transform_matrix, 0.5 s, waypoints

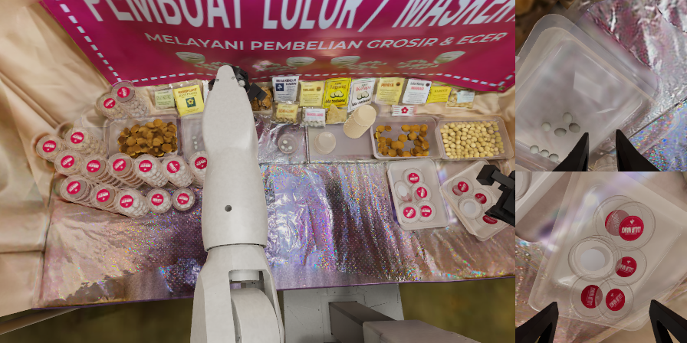R 378 -238 97, 6 -12 -99, 79 -60 12, 74. L 591 426 75, 0 0 -100, -69 -72 0, 22. Base. Camera 271 394 775, 28 -4 -96, -3 -100 3
right matrix: 0.612 0.789 0.060 0.378 0.789 -0.603 -0.117 -0.238 -0.056 0.119 -0.991 0.097; gripper: 0.074
left matrix: 0.722 -0.692 0.003 0.591 -0.692 -0.722 0.000 0.426 0.003 -0.002 -1.000 0.075; gripper: 0.022
base: 0.000 0.000 0.000

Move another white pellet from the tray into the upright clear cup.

right matrix: 0.613 0.788 0.061 0.379 0.788 -0.604 -0.120 -0.237 -0.057 0.122 -0.991 0.097; gripper: 0.075
left matrix: 0.758 -0.653 -0.006 0.599 -0.653 -0.758 0.002 0.470 -0.006 0.002 -1.000 0.035
base: 0.000 0.000 0.001
